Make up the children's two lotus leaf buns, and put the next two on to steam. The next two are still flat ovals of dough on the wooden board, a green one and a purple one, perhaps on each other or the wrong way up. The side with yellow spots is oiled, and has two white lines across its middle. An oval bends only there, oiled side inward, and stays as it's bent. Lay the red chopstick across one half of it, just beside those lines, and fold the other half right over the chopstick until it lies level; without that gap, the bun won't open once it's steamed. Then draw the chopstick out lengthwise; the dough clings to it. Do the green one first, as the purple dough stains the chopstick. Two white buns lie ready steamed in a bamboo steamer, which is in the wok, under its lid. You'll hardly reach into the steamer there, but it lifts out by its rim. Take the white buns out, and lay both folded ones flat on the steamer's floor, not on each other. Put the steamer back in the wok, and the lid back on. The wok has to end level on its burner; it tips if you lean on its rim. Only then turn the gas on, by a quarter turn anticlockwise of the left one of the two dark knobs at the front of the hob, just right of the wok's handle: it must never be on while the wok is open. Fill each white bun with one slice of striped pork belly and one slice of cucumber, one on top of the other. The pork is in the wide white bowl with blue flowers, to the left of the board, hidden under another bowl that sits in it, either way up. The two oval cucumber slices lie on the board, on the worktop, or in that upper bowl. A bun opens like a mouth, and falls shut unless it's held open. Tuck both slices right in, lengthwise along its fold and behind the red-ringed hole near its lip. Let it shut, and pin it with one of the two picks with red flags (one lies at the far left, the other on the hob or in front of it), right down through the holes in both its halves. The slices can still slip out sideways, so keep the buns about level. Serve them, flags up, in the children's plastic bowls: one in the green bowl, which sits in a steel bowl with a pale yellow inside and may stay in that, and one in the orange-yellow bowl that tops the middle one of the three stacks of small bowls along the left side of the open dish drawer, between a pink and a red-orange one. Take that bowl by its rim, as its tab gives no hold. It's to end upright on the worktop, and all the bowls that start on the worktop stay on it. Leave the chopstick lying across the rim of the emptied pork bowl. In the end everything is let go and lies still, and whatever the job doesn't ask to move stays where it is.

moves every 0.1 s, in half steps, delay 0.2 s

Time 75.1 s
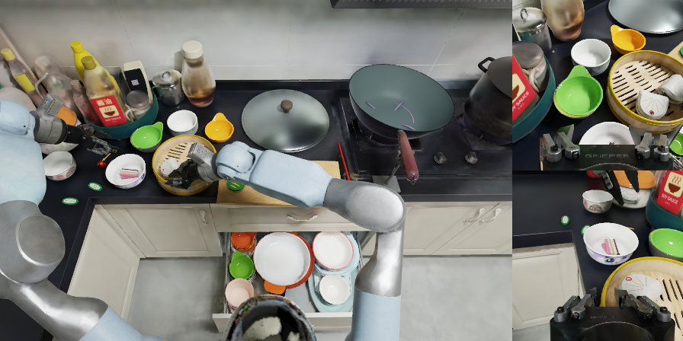C555 R431705384424561522523494597027e568642324 L393689408543580542569500428078e399633293

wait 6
R530502499500496498540 L525512492498506500500
R560502499499494494540 L553524483498514502500
R577500507499498492540 L568530478496518502500
R547500504499498494523 L547518484498512502500
R546502502499498494512e517478483 L545518486498512502500
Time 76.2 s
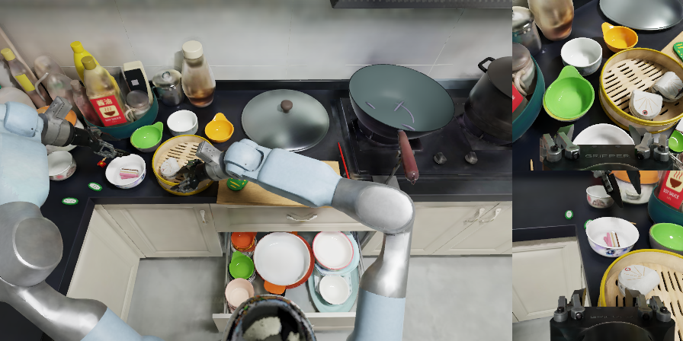C555 R440705383425563519520495598068e572641323 L401693406545581538564500423078e400632292

R560502501499496492500e524472476 L557524483498516502500
R575498508499496492500 L569530480496518502500
R549500506499498494500 L545518484496512502500
R549502504499498494500 L545518484498512502500
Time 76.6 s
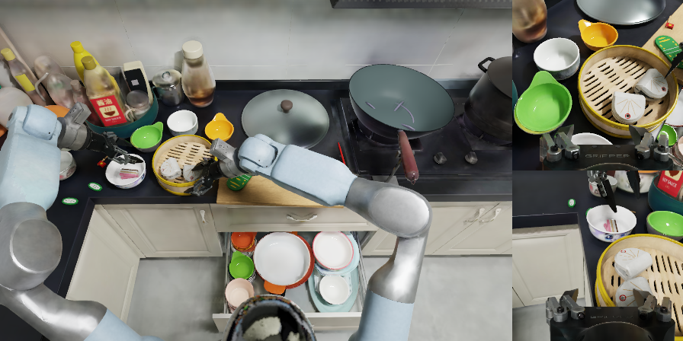C555 R451705383427567515516496599080e578637319 L412697403547582532556500417078e401629290

R560500499499496492500 L555524483498516502500
R577498507499498490500e523472470 L568530478496518502500
R549500504501498494500e508474477 L545520486498512502500
R549500506501498494500 L517508492
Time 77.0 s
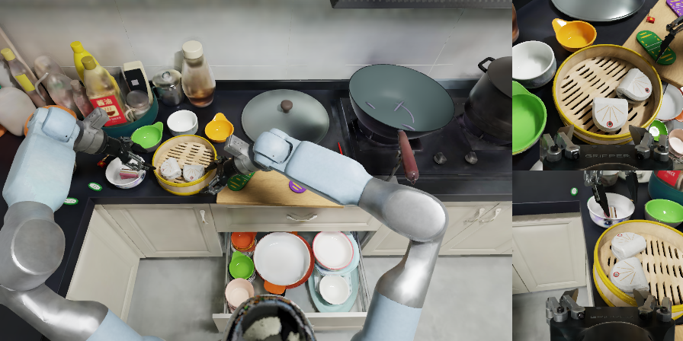C555 R464705383431571512514496599080e583634315 L423702399549584525547500412078e403627290

R564502500499496492500
R579500507499496492500
R577498505499496492500
R577500505499496490500e512476473
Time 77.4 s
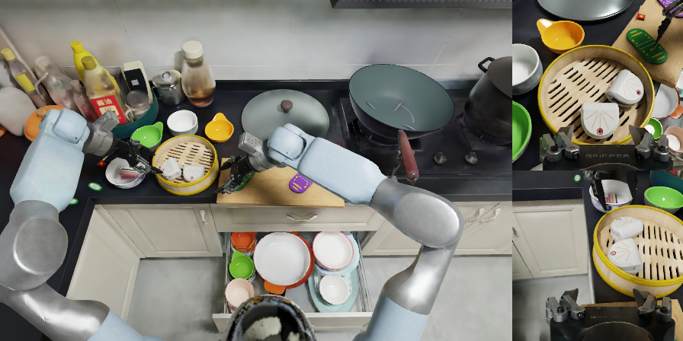C555 R474705382433574509510496599080e586631312 L425703399549584525546500411078e404627290

R575496506499496492500e508474473
R577498507499496490500
R579500507499496490500
R577498507499496492500
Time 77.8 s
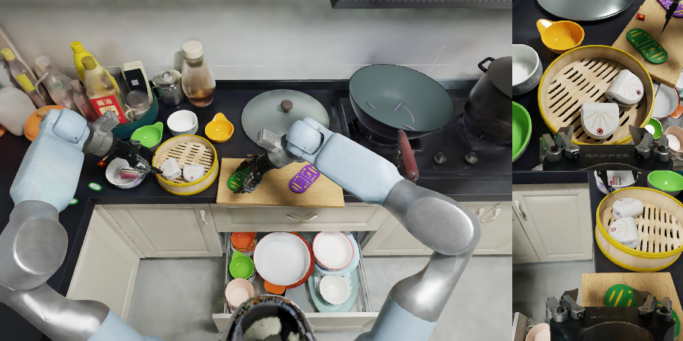C555 R489705382438578505506498600080e590628307 L425703399549584525545500411078e404627290

R577496507499496492500
R577498507499496492500
R577496507501496492500
R579498505501498492500
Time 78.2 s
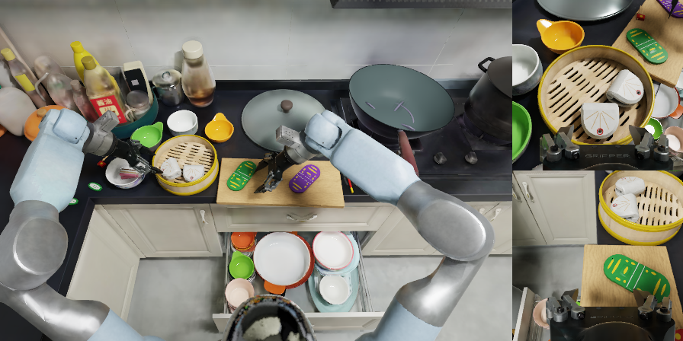C555 R504705382442582501501499600080e594628304 L425703399549584525545500411078e404627290

R577496505499498492500 Le492506497
R571498504499496492500e503492488 Le492506497
R547498506499498494500e497492492
R541498507499498494500
